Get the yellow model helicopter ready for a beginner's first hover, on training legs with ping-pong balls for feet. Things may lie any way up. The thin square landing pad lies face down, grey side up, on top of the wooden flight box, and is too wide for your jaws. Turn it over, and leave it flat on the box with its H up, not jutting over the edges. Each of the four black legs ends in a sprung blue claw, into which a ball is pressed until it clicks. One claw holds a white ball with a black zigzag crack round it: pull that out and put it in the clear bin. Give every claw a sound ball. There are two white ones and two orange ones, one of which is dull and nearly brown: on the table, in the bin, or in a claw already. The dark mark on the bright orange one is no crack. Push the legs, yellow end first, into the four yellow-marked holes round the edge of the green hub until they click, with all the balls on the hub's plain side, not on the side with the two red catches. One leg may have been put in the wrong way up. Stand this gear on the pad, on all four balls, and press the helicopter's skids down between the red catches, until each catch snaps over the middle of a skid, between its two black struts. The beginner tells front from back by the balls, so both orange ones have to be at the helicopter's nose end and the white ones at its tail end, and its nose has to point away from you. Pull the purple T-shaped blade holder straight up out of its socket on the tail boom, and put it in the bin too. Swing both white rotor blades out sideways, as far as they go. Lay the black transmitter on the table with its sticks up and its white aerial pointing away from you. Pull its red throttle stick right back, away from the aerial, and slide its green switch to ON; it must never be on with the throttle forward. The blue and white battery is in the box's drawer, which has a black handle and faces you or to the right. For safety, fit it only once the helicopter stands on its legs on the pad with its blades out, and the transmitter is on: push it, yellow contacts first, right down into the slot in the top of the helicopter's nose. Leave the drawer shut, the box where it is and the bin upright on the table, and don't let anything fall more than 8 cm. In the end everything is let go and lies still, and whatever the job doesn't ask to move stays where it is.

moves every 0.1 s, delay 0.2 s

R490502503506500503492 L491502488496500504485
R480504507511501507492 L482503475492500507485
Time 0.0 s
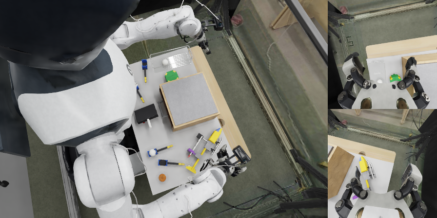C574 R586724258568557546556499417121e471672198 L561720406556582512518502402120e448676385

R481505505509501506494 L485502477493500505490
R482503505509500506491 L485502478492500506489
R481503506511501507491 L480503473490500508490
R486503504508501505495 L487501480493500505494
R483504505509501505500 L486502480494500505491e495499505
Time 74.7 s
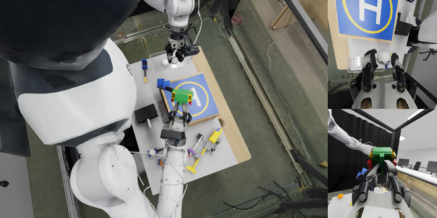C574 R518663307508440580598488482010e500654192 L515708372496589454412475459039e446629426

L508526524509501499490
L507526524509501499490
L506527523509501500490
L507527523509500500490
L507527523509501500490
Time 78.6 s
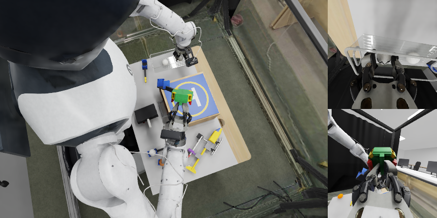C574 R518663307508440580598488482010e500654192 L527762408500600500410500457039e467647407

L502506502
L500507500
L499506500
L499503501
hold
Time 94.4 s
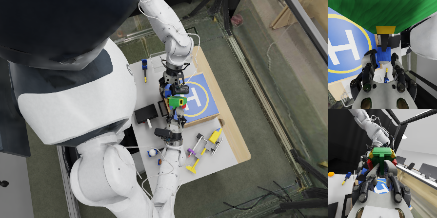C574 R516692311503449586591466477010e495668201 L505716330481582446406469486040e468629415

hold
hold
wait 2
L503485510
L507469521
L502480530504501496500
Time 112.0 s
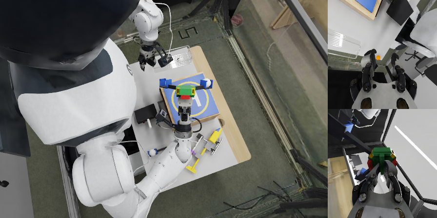C574 R523674316499444583488418444010e472681211 L478714366489595470438469428043e429621430

L481517509505498503500
L482517509505498503500
L479523514507497503500
L473527515508496504500
L481518510505497503500
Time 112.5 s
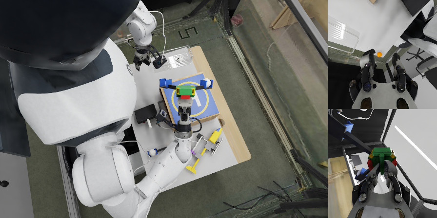C574 R523674316499444583488418444010e472681211 L469724373487597481442477422047e427623430

L481518510505498503507
L479524515508497503507
L473528515509496504500
L482517509505498503500
L481517509505498503500e497509498
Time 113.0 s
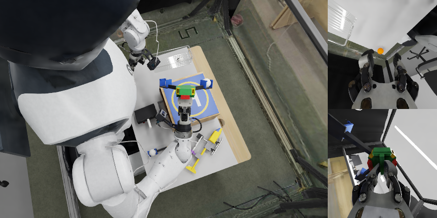C574 R523674316499444583488418444010e472681211 L460735379485599493448485416053e426626429

L479524514508497503500e498513497
L474526514508497504500
L482517509505498503500
L485515507504498503507
L487515508505498502507
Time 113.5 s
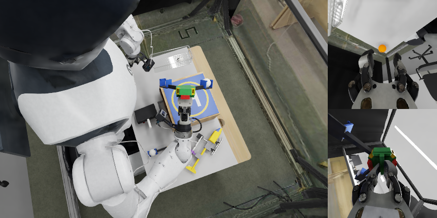C574 R523674316499444583488418444010e472681211 L451744384481598502452492413053e426630428

L485514508505498502500
L487512506504499502500
L489510505503499502500
L491508505502499502500
L492507505
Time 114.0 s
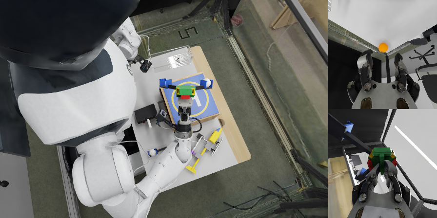C574 R523674316499444583488418444010e472681211 L447750387479597508455498411059e427633427

L492507504502499501500
L492507504503499502500
L492506503502500502500
L494505503
L495503503
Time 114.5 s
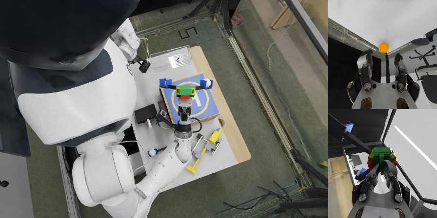C574 R524674316499444583488418444010e472681211 L445753389478597510456499410059e428635427

L496502502
L496501501
L496501501
L496501502
L496501502
L497501501
L498501501
hold
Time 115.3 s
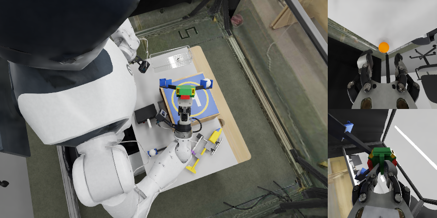C574 R524674316499444583488418444010e472681211 L444753389477597511456499410059e428635427

hold
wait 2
L495510503
L491518505
L492514504
L495512502
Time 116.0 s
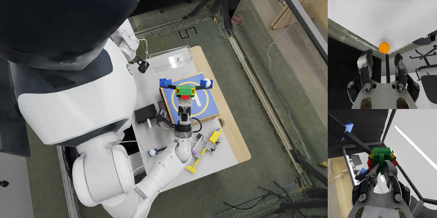C574 R524674316499444583488418444010e472681211 L442757390477597511456500410059e428636426

L497513500
L496512500
L498507500
L498506500
L498507499
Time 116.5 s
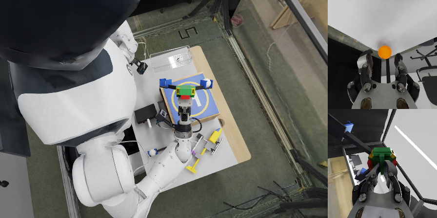C574 R524674316499444583488418444010e472681211 L440762392477597511456500410059e429639425

L498507499
L498507499
L498507499
L498506499
L499504499500500500460
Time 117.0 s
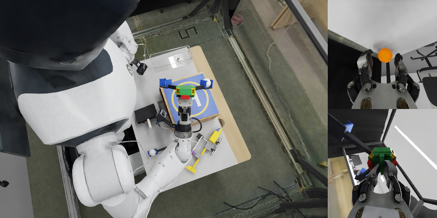C574 R524674316499444583488418444010e472681211 L440766392477597511456500410059e429641425

L500501499500500500460
L500500498500500500460
L500500499500500500461
L500500499500500500461
L501500499500500500461
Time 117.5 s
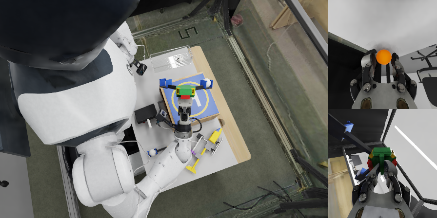C574 R524674316499444583488418444010e472681210 L439767392477597512456500410040e430641424

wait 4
R492509491501499506491 L501486499
R484518483501499511491 L501473499
R477526481500498513491 L502467500
R485515489500499508491e475501502 L509469494495501498490
R494506498e479505509 L516471487491501497490
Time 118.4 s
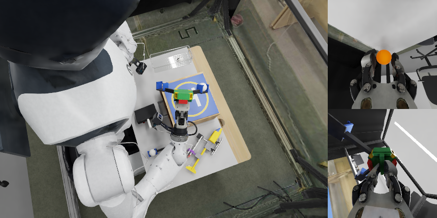C574 R519680311505442582498418442010e468680208 L439758391476596512456500410040e427637426

R501498500 L521471486490501496490
L515481491494501497490
L516483490494501497490
Re489504510 L519478484490502498490
Re487505512 L524475483489502496490
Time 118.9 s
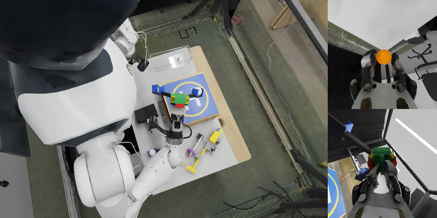C574 R518681310506443582500418443010e462680209 L445747384480598498453489413040e422629428

L518483490493501497490
L517482489492501497490
L521478485490502497490
Re491504510 L525475483489502496490
Re490504511 L518482489492501496490
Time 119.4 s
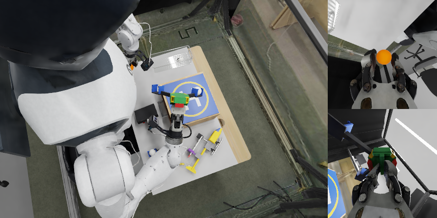C574 R517681310506443582500418443010e459681212 L454736376483597481449475418040e421625429

L518483489493501496490
L519478484490502497490
L524475482489502496490
L518482490493501497490
L518482489492501497490
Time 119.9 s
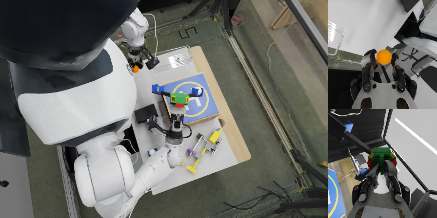C574 R517681310506443582500418443010e457682213 L463725368487592464445463425040e420622430

L520478484489502497490
Re496502506 L525476484489502496490
Re496502506 L518483490493501497490
L518483489493501496490
L520478484490502496490
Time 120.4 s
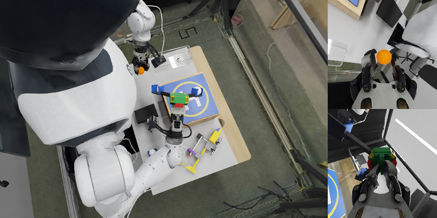C574 R517681310506443582501418443010e456682214 L472716360490586450441454433040e422622430

L524475483489502496490
L518483489492501497490e505506499
L518483489492501497490e505507499
L518479484490502498490
L522476482489503497490
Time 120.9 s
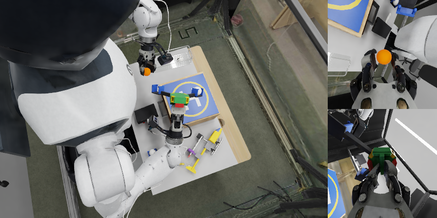C574 R517681310506443582500418443010e456682215 L481705353492576436437446444040e426623430

L517483489493502497490
L517484490493501497490
L518481486491501497490
L518481487491501497490
L514484490493501498490
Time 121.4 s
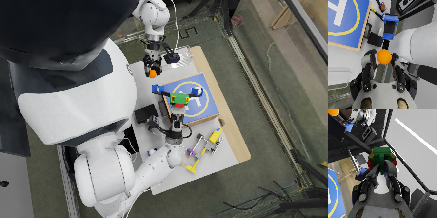C574 R517681310506443582501418443010e456682215 L489696345492565424433441456040e431625429

L512488493495501498490
L509494491496501498490
L506498491
L503500492498500499490
L503500493
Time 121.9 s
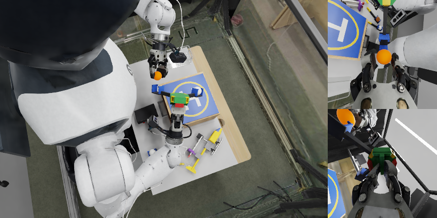C574 R517681310506443582501418443010e456682215 L494691340492558419431439462040e435627429

L502500493
L503500493499500499490
L502500493
L502500495498500500490
L501500498
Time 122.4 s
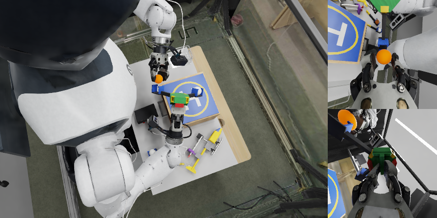C574 R517681310506443582501418443010e456682215 L495691336493557418430439464040e437628428

hold
hold
hold
L500502499499500499490
L500505498498500498490
L499507498498499498490
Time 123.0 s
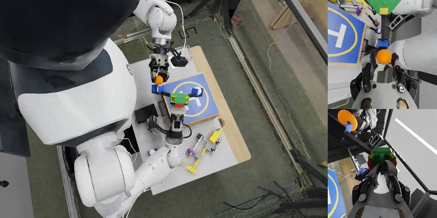C574 R517681310506443582501418443010e456682215 L495691335493555417430438465040e437629428

L499506498499499498490
L499504499
hold
hold
hold
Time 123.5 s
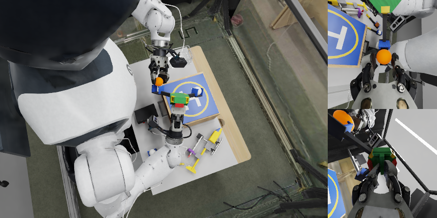C574 R517681310506443582501418443010e456682215 L495693334495554416428440465040e437630428

L499501498
L498503495
L498503494
L498503493
L499504493
L499504493
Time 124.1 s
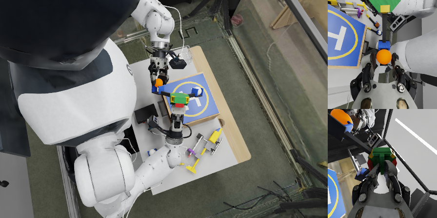C574 R517681310506443582500418443010e456682215 L495695333496554416428440465040e437631427

L499503494
L499504494
L499504494
L499504494
L499504494
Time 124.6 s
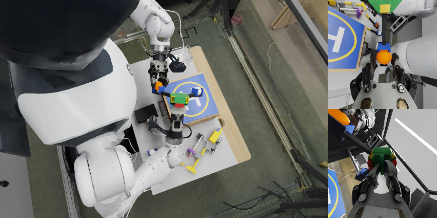C574 R517681310506443582500418443010e456682215 L494696330495554416428440465040e439633427

L499503495
L499503495
L500504494
L499503496
L500501498
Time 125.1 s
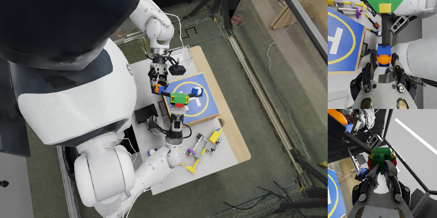C574 R517681310506443582500418443010e456682215 L494698327495554416428440465040e440634426

hold
hold
L500500499500499500517
L500500499500499500517
L499499500500500500514
L500500501
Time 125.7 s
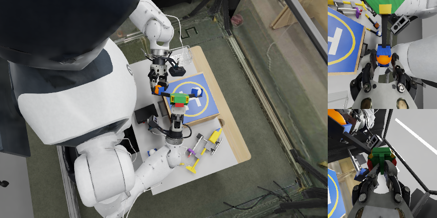C574 R517681310506443582501418443010e456682215 L494698327496554416428440465053e440634426

hold
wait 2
R502502502494501503491 L501492513
R504504504488502507491 L502484526
R502502501490502505491 L504485523
R500501501491502504491 L504485522502498499500
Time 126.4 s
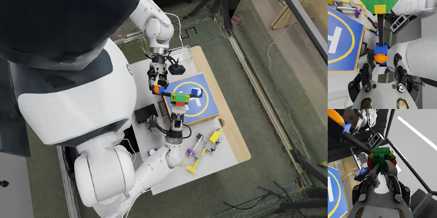C574 R519682312510451586504413450010e454681213 L494695332495554416429439465055e437632427

R502503503489503506491 L502482527503497499500
R502502502490502506491 L503482527503496498500
R502501503490502505491 L503482526504494498500
R503502504489503505491 L501480528505492499500
R502501503490502505491 L502480528506492499500
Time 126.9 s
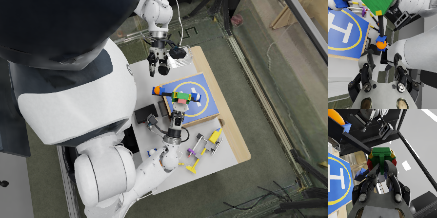C574 R520684313518469593512407466010e450677206 L495687344501558418431442458055e428623429

R503502503490502506491 L502481528506492499500
R504502504489502506491 L502480529506492498500
R503501504489502505491 L502480529507492498500
R504502506487503506491 L502488516504495499500
R505503507485503508491 L501495504
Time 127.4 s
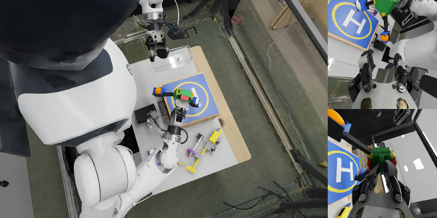C574 R522686316525491596522404485010e449674203 L495678359513566426438448441055e416616430

R506501508485503508491
R507501509485503507491
R508500510485503507491
R508499511485504508491
R509498511486504507491
